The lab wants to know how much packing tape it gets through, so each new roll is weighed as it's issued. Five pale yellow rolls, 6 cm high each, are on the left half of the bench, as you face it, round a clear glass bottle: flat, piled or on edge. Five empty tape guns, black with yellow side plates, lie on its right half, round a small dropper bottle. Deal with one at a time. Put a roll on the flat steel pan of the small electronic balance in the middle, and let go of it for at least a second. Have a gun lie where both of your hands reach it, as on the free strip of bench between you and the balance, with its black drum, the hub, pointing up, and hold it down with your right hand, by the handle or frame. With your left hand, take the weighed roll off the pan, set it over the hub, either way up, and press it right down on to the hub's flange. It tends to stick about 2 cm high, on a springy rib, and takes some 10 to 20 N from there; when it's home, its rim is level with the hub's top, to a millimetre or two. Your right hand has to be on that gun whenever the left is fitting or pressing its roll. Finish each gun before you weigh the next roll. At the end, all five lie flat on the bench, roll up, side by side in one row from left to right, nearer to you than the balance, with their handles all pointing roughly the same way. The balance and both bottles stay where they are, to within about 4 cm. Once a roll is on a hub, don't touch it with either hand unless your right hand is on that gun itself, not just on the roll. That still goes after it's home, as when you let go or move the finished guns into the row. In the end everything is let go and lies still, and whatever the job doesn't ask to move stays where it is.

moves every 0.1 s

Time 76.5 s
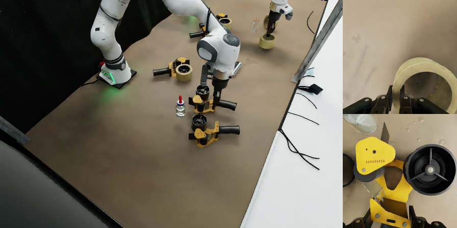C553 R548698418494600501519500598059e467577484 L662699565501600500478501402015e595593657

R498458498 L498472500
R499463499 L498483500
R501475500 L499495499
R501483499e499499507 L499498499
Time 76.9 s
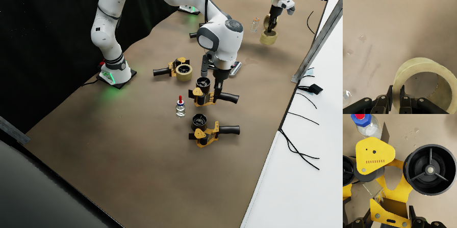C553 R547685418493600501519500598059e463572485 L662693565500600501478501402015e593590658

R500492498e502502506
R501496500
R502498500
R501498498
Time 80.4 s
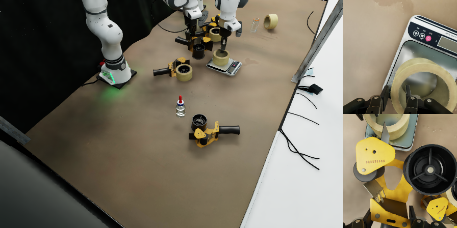C553 R525684534506600497466499406059e428552502 L575699524500600501479501402036e563599639

R512521554501464500490 L501493500500500499508
R513521554501464500490 L501481500
R513521552501465500490 L500476501
R513521551501465499490e527518520 L499479503
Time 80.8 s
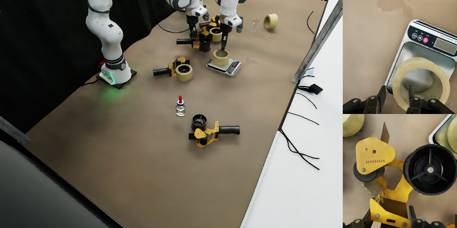C553 R530693556507600501520499402059e438558514 L575692524501600500479500402041e562596640

R509524538501474500490e526517514 L498493501
R508526524501484500490
R504522509500492500490
R501516507
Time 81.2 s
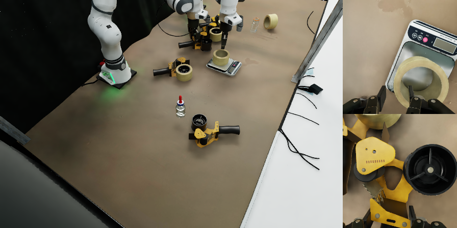C553 R532704565506600502540500408059e446565519 L575691524501600501479501402041e562595640

R500509501
R501507500
R500504502
R500501503
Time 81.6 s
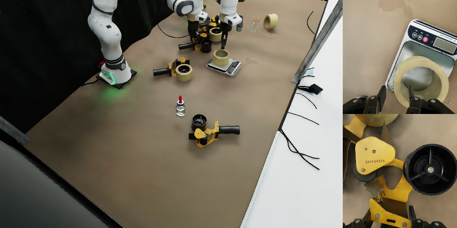C553 R532706564505600502540500408059e447566520 L575691525500600501479501402041e562595640

R500500503
hold
hold
hold
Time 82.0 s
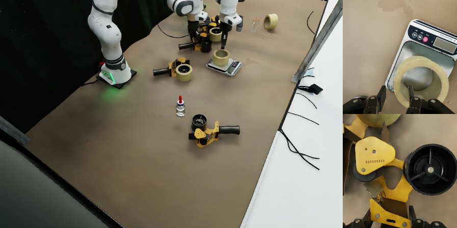C553 R532706565506600503540500408059e447566520 L575691525500600501479501402041e562595640

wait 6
R500501499 L500506501
R500501499 L499513502
R501501500501500497490 L499517502
R501501500502500494490 L500517501
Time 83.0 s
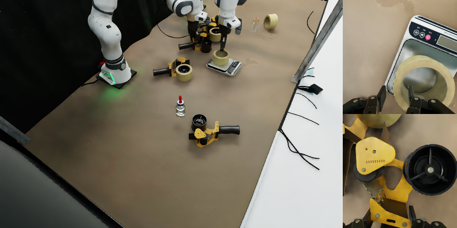C553 R532706565507600503540500408059e447566520 L574696525500600501479501402041e562596640

R501501500503500492490 L502512501
R500501500503500492490 L502511500
R501501500503501493490 L501506500500500500460
R501501500503501493490 L501501500500500500460
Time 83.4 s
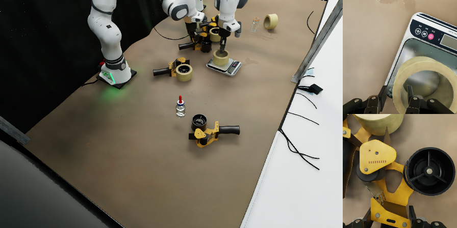C553 R533706565519598509540501408059e445564519 L574700525500600501479501402033e563598639

R501502500503500493490 L501498500500500500462
R500502500503500492490 L501499500500500500471
R500502500502500492490 L500500501500501500481
R500502500502500493490 L500500501500501500485
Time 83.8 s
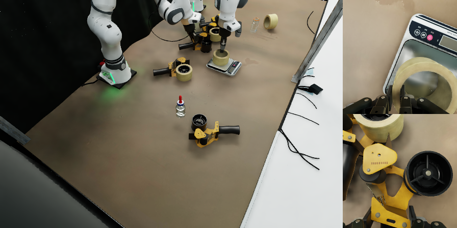C553 R533706565529595513540500408059e444564519 L574700525500600500479500402016e563598639

R500502500502500494490 L500489502500500500485
R502502501503500494490 L499478503500500500485
R503502502502500495490 L497464511500502500490
R504502502502501495490 L494459518500503500490
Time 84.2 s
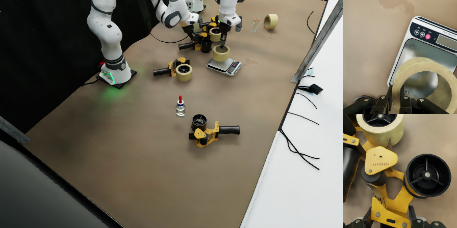C553 R534705566537592516540500408059e444564520 L574692526500600500478500403016e562593641

R502502502 L489474535500506500490
R501502501 L485491545500508500490
R500503501 L483503550499508500490
R500503501 L485502548498508500490
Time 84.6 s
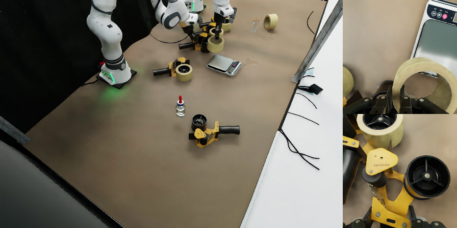C553 R534705566539590517540500408059e444565521 L567686545500600501466501406015e561574655

R500503501 L486498547499508500490
R500503501 L485499547499507500490
R500503501 L487501537499506500490
R500502501 L490503530499505500490
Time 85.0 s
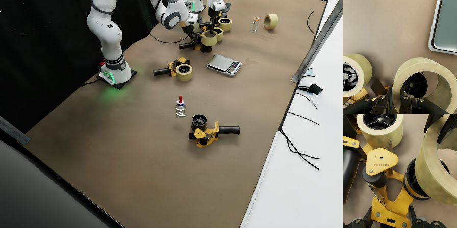C553 R534705566539590517540500408059e444565521 L561687563500600501457501410015e558563667

R500502501 L494503520499504500490
R500503500 L496502515499503501490
R500502500 L498500507
R500502500 L500498501
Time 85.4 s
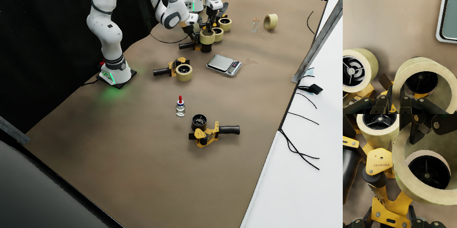C553 R534705566539590517539500408059e444565521 L559688569500600501454501411015e557560671

R500502500 L501498497
R500502500 L500498498
R500502500 L501499499
R500502500 L501499499
R500502500 L501499499
R500502500 L500499499
R500502500
R500502500
R500502500
R500502500
R500502500
R500502500 L499504498
R500502500 L499509497
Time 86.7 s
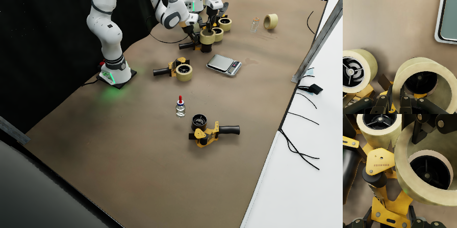C553 R534705566539590517539500408059e444565521 L559688568499600500454500411015e557560671

R500502500 L499514497
R500502500 L501515498
R500502500 L502515499
R500502500 L501516499
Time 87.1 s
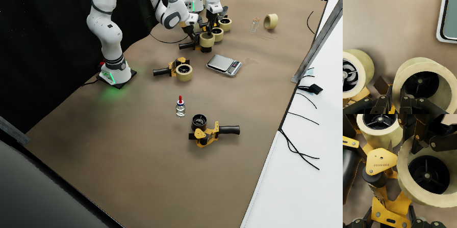C553 R534705566539590517539500408059e444565521 L559694568499600500454500411015e558563668

R500502500 L501517499
R500502500 L501515500
R500502500 L501507500500500499519
R500502500 L500502500500500499519
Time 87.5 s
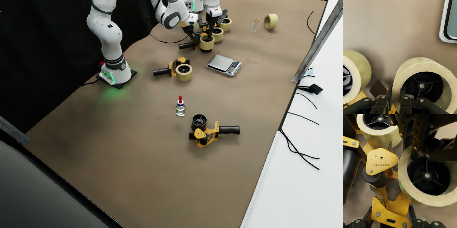C553 R534705566539590517540500408059e444565521 L559698567499600500454500411019e559564665

R500502500 L500501500500500499519
R500502500 L501501501500500499511
R500502500 L501492501
R500502500 L500482500
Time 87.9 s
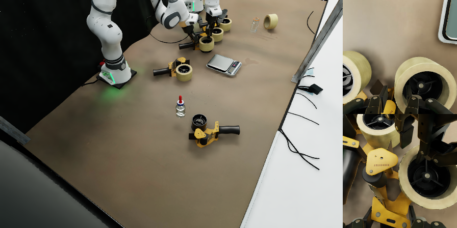C553 R534705566539590517540500408059e444565521 L559697567500600500454500411035e559564665

R500502500 L493484490503500505540
R500502500 L487494480506500509540
R500502500 L486509474506500511540
R500502500 L488513476505500509532
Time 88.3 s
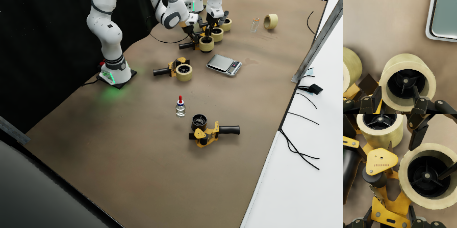C553 R534705566539590517540500408059e444565521 L556694561491599505454501411054e560568661

R500502500 L492512488502500505523
R500502500 L497513496501500502514
R500502500 L499515501500500500505
R500502500 L500515500
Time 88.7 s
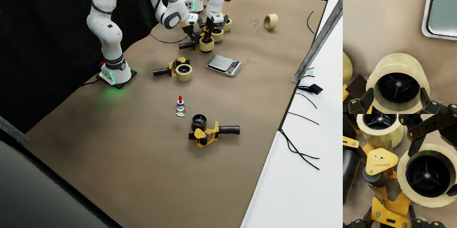C553 R534705566539590517540500408059e444565521 L553700558486599507454500411078e562573656

R500502500 L501512499
R500502500 L500512500
R500502500 L500511500
R500502500 L500511500
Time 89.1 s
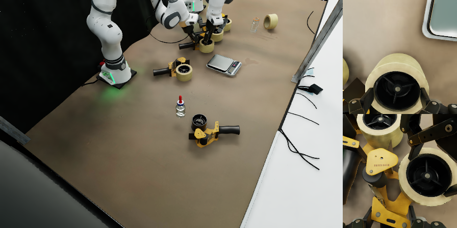C553 R534705566539590517540500408059e445565521 L554703558486599507454500411078e562574655

R500502500 L500507500
R500502500 L500504500
R500502500 L500503500
R500502499 L500503500
R500502499 L500503500
R500502499 L501502500
R500502499 L501502500
R500502499 L500502500
R500502499 L500502500
R500502499 L500502500
R500502499 L501502500
R500502499 L501502500
R500502499 L500502500
R500502499 L500502500
R500502499 L503491499
R500502499 L506479498
R500502499 L520466497500500499500
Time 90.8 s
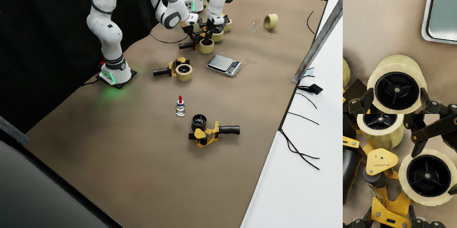C553 R534705566539590517540500408059e444565521 L556700557487599507455500411078e563573656

R500502499 L530460497499500498500
R499499499497500506490 L548467503498499496500
R498497499495500512490 L557474510497498493500
R497496498492500519490 L559479527496494490462
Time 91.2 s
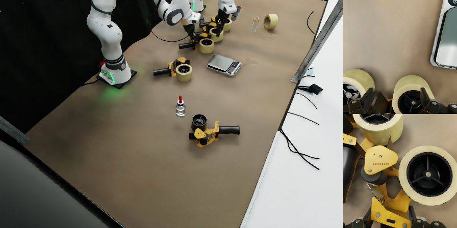C553 R534706566532594513539500408059e444564521 L574688558493600504456501410078e564568662

R497495498491499521490 L553480537495492489463
R496495497491499521490 L550488545495491488465
R497495497493499518490 L552494543495491488475
R492491488496499511490 L554499542495491488484
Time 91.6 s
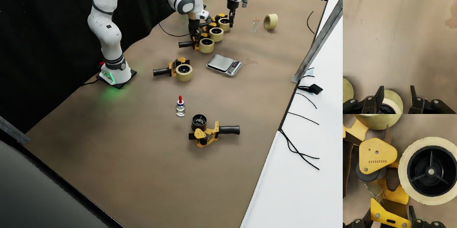C553 R532704565502600501540500408059e446565519 L599683576512599497471501404044e563558677

R486484478498500505490 L554499542496491488494
R475485461 L554497543497490487500
R470489451 L554498542497490487500
R469497447 L553498542497491486500
